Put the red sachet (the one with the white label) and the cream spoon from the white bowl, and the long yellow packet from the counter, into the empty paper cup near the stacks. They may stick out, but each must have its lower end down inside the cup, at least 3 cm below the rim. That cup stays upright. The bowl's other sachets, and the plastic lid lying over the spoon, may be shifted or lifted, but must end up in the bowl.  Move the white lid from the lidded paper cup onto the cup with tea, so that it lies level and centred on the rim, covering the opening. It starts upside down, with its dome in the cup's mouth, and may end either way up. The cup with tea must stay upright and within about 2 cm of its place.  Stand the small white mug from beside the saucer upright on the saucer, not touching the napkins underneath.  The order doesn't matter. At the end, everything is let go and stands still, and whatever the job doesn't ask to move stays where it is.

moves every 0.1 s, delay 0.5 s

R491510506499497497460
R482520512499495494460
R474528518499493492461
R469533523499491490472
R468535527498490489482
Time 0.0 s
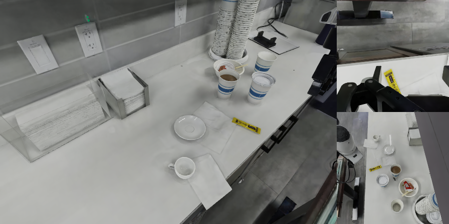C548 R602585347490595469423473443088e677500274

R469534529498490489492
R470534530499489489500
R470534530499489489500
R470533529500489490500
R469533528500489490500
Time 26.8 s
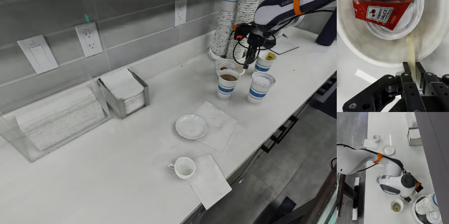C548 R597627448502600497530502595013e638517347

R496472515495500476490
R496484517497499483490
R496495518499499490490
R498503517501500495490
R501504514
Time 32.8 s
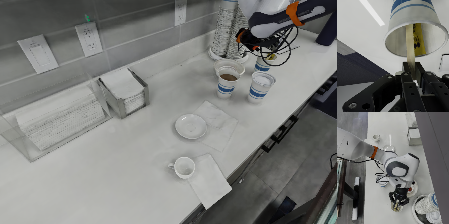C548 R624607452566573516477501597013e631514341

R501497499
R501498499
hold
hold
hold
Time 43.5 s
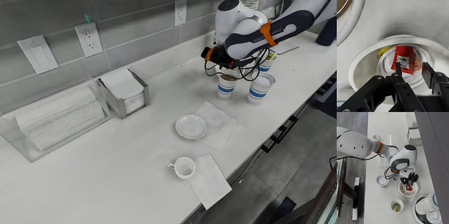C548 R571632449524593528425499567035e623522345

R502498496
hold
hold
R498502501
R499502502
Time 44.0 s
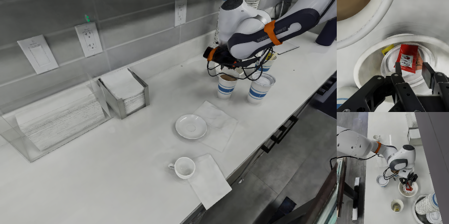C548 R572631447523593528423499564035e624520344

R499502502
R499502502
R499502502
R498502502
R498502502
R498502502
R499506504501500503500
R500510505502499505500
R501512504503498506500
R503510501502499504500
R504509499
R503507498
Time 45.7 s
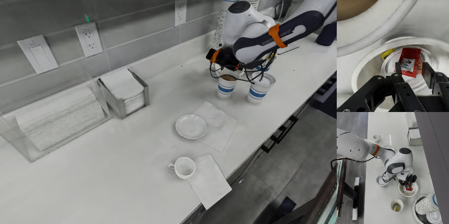C548 R572635448516594530422493562035e626519344

R503504500
R503504500
R503504500
R503503499
R502503499
hold
R499498499
R499498499
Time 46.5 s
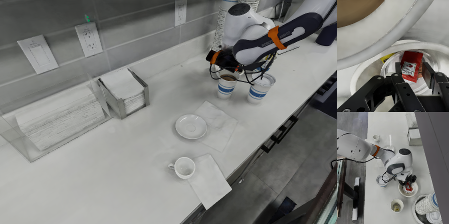C548 R572636448516594530422493562035e626520345

R500498499
hold
hold
hold
hold
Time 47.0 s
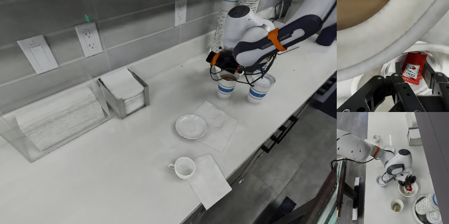C548 R572637448516594531422493562035e626520345

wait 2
R501498500500500500465
R500498499500500500465
R501499499500500500466
R500499499500500500467
R500499499500500500468
R500499499500500500468
hold
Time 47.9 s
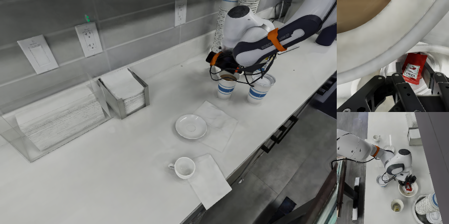C548 R572637448516594531422493562033e626520345

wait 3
R499488499
R498476498
R497465497
R497459494
R497470494
R497483493
R498496494497499501490
R498504495496499501490
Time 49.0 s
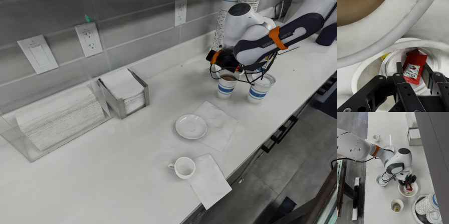C548 R572633448516593532422492562032e627518343

R498506495496499501490
R498504497496499501490
R498503498497498501490
R498502500
R498501501
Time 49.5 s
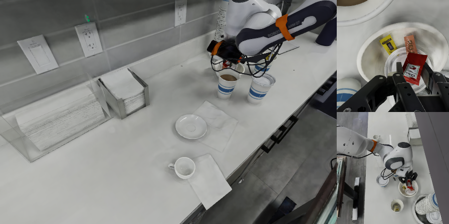C548 R572624447517592534423491563032e628514340

R499501502
R500500502
R500500503
R500500503
R499500502
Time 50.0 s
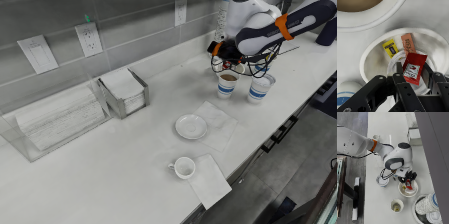C548 R571625446516594531422493562032e628514340

R498500502
R498500502
R498501502
R499501501
hold
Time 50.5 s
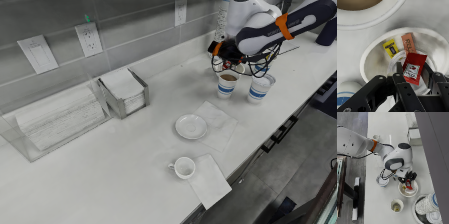C548 R572625446516594531422493562032e628515340

hold
hold
hold
hold
R504484500498501501490
R508469499496502503490
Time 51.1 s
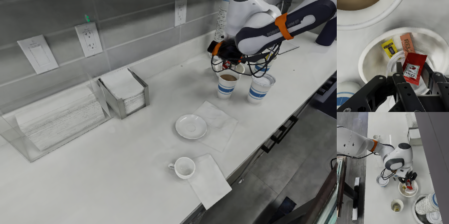C548 R571625446516594531422493562032e628515340

R518464499490504507490
R528463497486506511490
R537467496483507514490
R540472496482507515490
R540475496482507516490
R537477495482507516490
R535477495483507517490
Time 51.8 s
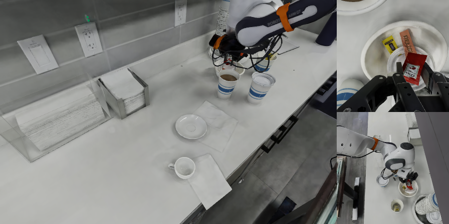C548 R574618446511597522425494566032e631514340

R534477495483507517490
R534477496483507517490
R535478497483507518490
R535480499484507518490
R535483502484507519490
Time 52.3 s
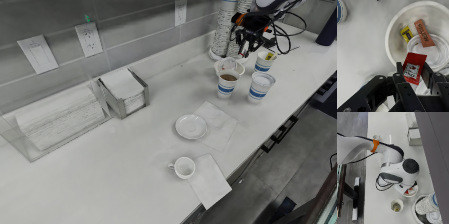C548 R589609446492600497433497574032e641512341

R536486503486506516490
R537488505488506513490
R534498506493504508490
R530505507496503504490
R519520507
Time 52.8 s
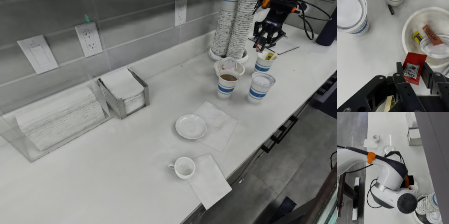C548 R602600444467592477440499580031e649513345

R510531507
R504537507
R502537509
R502533510
R502523508501502498490
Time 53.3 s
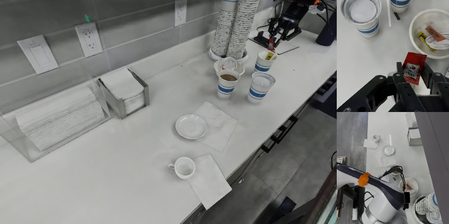C548 R615598445455584470443499582031e656516349

R502518508501502498490
R502515508501502497490
R502514508501502497490
R503515508502503497490
R504516507502503497490
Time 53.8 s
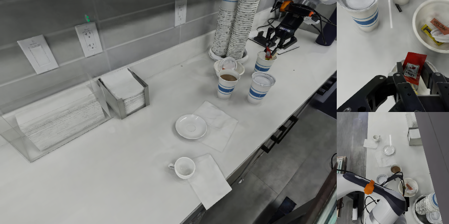C548 R615609446454583468442500582031e656520353

R504516507501502497490
R504516505501502497490
R504514505501502497490
R505511505501502497490
R505508505501502497490
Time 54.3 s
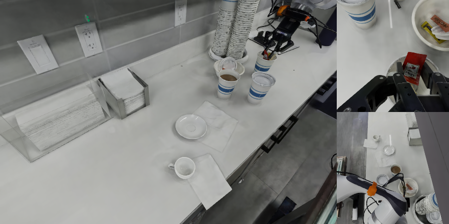C548 R614613448454583468443500582031e656522355

R505506505501502497490
R505505505501502497490
R505505505501502497490
R504505504501502497490
R502504502
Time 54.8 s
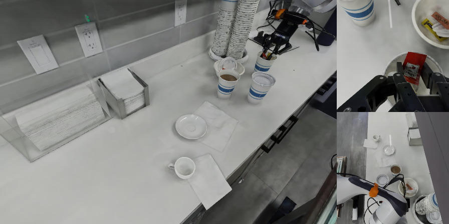C548 R614616448454583468442500582031e656523356

R501502501
hold
hold
hold
hold
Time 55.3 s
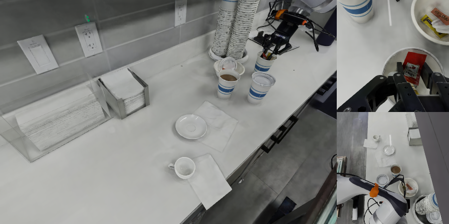C548 R615617449455584469443500582030e656523356

hold
hold
hold
hold
hold
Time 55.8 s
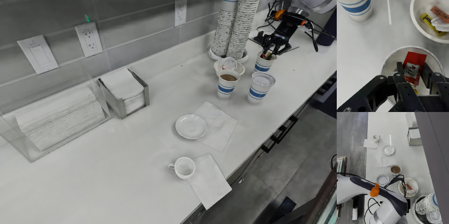C548 R615617449456584469444500583030e655523356

hold
R501500499500500500476
R501500499500500500483
R501500499500500500491
hold
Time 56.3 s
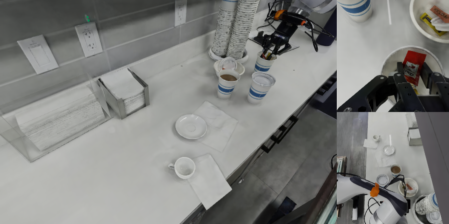C548 R615617449456584469444501583024e655523356

hold
hold
R501483497501497498539
R501466494503495497539
R493460483505490494536
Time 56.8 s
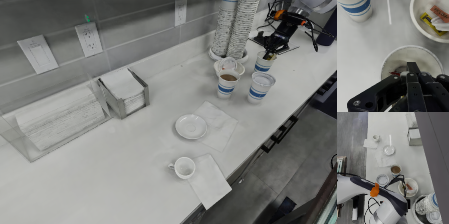C548 R615617449456584469444501583001e655523356

R484460472506486492526
R480469467506486492517
R476478460506484492507
R477484457507484492500
R482489462507485493500
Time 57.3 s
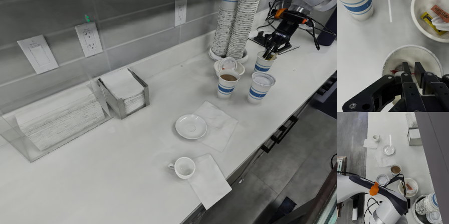C548 R616612449459586471442500581023e654521353

R482491460509484493500
R481491459510483493500
R483492462509484494500
R481492460510483494500
R480493459511482494500
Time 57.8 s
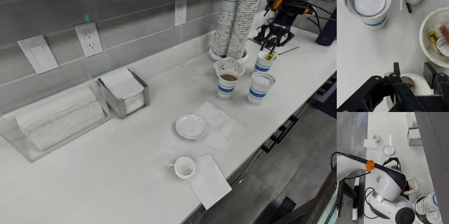C548 R606602438474593472429502570040e649512343

R483495463510484495500
R482498461510483496500
R483500464510484496500
R485501467510484496500
R490500474508488498500
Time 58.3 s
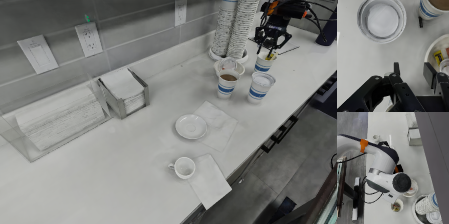C548 R598600426488597479418502557040e646504330

R494504480507489498500
R497507485506490499500
R498509489505490499500
R497509490504491499500
R497507492504492499500
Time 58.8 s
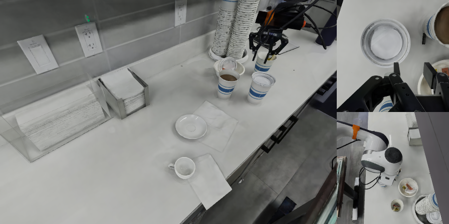C548 R589600413497599490409502542040e645499319

R496505493504493500500
R496503494504493500500
R497503494503493500500
R497502494503493500500
R498500496502494500500
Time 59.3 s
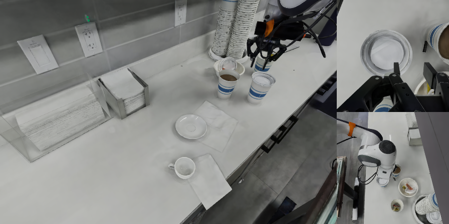C548 R588604409500600495406501535040e645497314

R499498498502495500500
R500497499501496500500
R500496500501497500500
R500496500501497501500
R500497500500497501500
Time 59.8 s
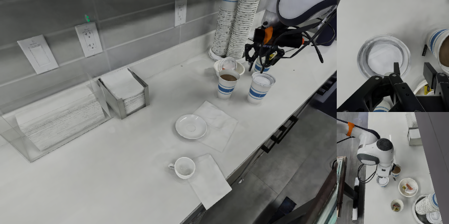C548 R586606407501600499405501531040e645497312

R500497500
hold
hold
hold
hold
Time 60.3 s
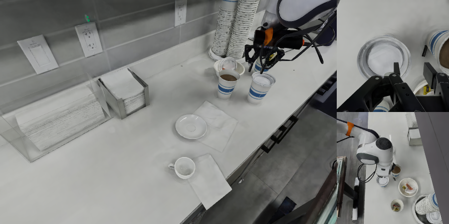C548 R586606406501600500404501529040e645497311

hold
hold
hold
R498500499
R499500499
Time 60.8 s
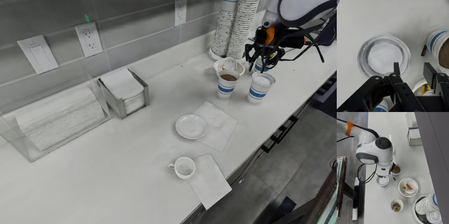C548 R587605407501600500404501527040e646497311

hold
hold
hold
R500507499
R500513500
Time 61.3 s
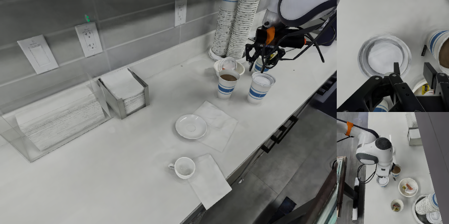C548 R586605407500600500404500528040e646497311

R500517500
R499515502
R497515504
R497514506
R497514506
R497515506
R497515506
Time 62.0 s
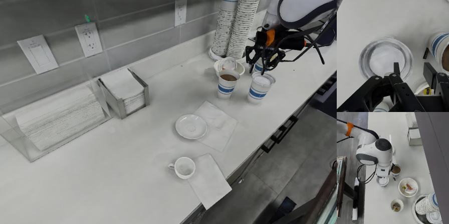C548 R587608405501600498404501528040e645497311

R497514506
R498511506
R498508506
R498506506
R498504506
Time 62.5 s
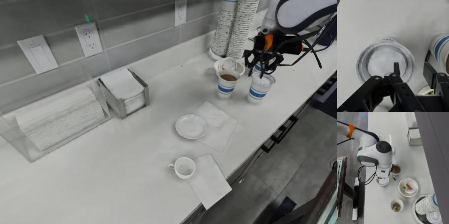C548 R587611405500600498404501528040e645497313

R498504506
R499504505
R500504504
R501502503
R501501502
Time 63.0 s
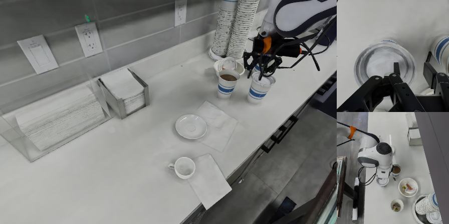C548 R587613405500600498404501528040e645498314

hold
hold
hold
hold
R500499500500501500460
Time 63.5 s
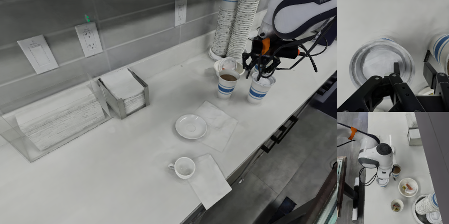C548 R586615406500600499404500527040e644498315

R500499500500501500460
R500499500500500500464
R500499500500500500474
R500499500500500500484
R500499500500500500489
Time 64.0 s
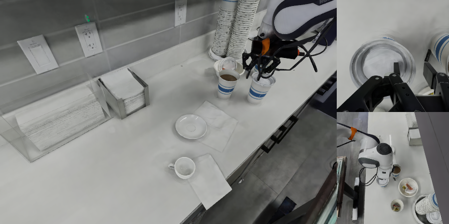C548 R586615407500600499404500527036e644498315

R500499500500500500489
R500499500500500500489
hold
hold
hold
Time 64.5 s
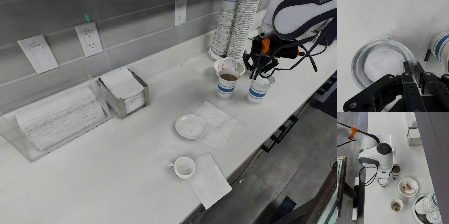C548 R586614407500600500404500528011e645498314

hold
R500481500
R500463499
R501465498
R501473497
R501487495
R501497494
R501502494
R501502495
R500502496
R499501497
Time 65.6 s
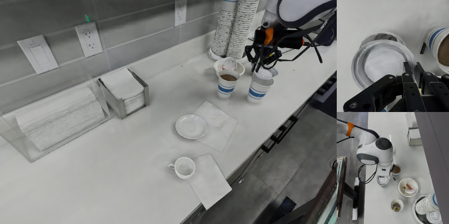C548 R586605408500600502404500528011e645497312

R498501498
R498500499
hold
hold
hold
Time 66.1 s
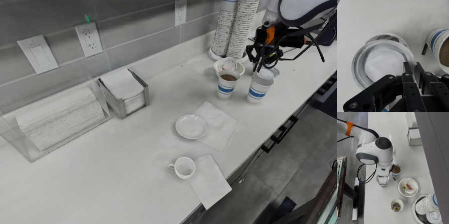C548 R587605407501600500404501528011e646497311

hold
R485499502500494500490
R470497503500489500490
R456496505500485500490
R462497506500488499490
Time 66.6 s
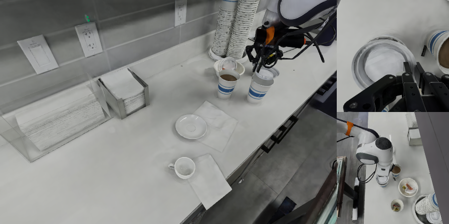C548 R586605406500600500404500528011e645497311

R461499508500487499490
R461501510501485498490
R460501512501484498490
R466501512501487498490
R470505512501488498490
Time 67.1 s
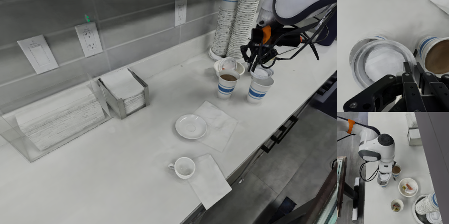C548 R577604406499600499401499517011e643498314

R476507512501489498490
R480509511502490497490
R483508510502491497490
R485507509502493498490
R487505509502494498490
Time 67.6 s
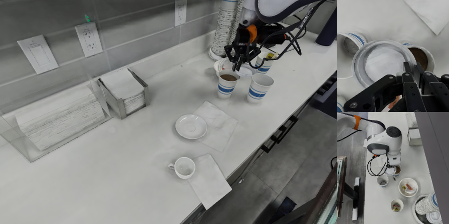C548 R563604406498600499400498501011e639501320

R490504509502495498490
R491504508502495498490
R491504508502495498490
R491503507502495498490
R494502507502496498490
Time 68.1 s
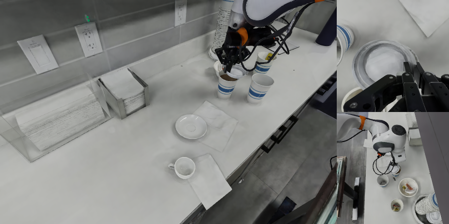C548 R557607407499600498400498491011e636503325

R496501507502497498490
R499500507502498498490
R500500506502499498490
R500500506502499498490
R501500506502499498490
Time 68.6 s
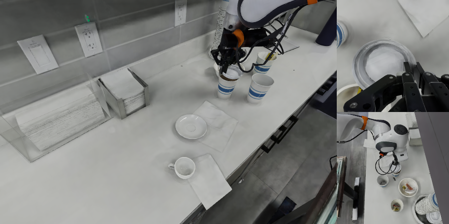C548 R553608408498600498401498486011e634504327

R500500505
R500500503
hold
hold
hold
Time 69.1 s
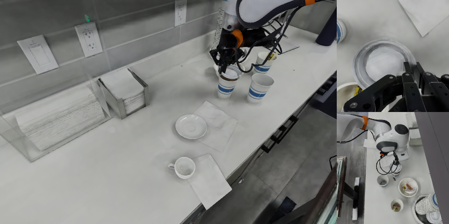C548 R553608408499600499401499484010e634505327

hold
R501505500
R500509500
R500512499
R500510499
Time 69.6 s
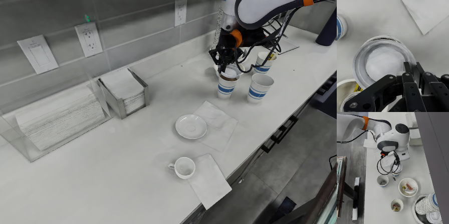C548 R553608409500600500401500483010e633505328

R499510500
R499510500
R498510501
R498512501
R499509501
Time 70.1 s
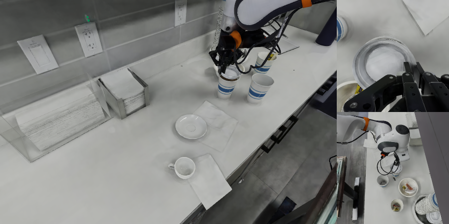C548 R553610409501600499401501484010e633506329

R499507500
R499506499
R499506499
R499506499
R499506499
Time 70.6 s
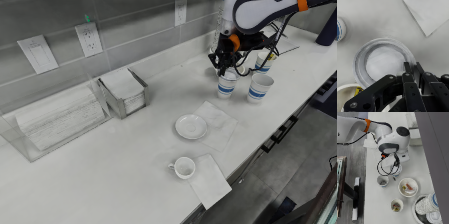C548 R553613409502600498401501484010e633507330

R499506499
R500506498
R500505498
R500505498
R500505498
R500505498
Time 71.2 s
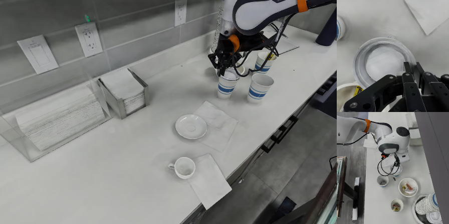C548 R553613410501600499401501485010e633507330

R500505498
R500505498
R500505498500500500540
R500505498500500500540
R500504498500500500540
R500500499500500500540
R498485496501499500540
